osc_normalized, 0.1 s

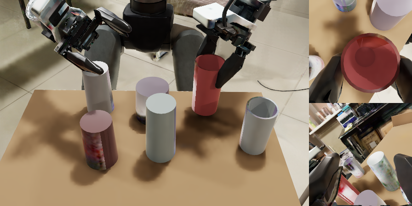R 358 -92 99, 74 68 -3, 55 -62 -56, 65. L 322 79 25, 21 -46 -86, -90 -43 1, 56. Camera 806 -57 374, -75 5 -66, 8 100 -1

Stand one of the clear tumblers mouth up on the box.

[0.001, -0.003, 0.001, 0.006, 0.001, -0.005, -0.73, -0.002, -0.001, -0.002, 0.000, 0.000, 0.000, 0.59]
